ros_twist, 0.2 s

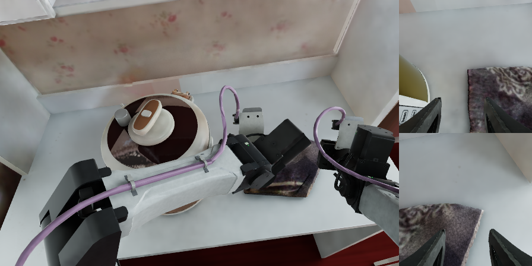R 365 -298 118, 80 -9 -60, -11 -99 0, 41. L 335 -61 175, 76 7 -65, 7 -100 -2, 40. Camera -1 -14 691, 58 11 -81, 6 -99 -9

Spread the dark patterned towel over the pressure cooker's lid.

right_twist: {linear: {x: 0.016, y: -0.002, z: -0.059}, angular: {x: 0.02, y: 0.02, z: -0.01}}
right_gripper: {position: 0.040}
left_twist: {linear: {x: 0.023, y: 0.000, z: -0.126}, angular: {x: -0.02, y: 0.01, z: 0.04}}
left_gripper: {position: 0.040}
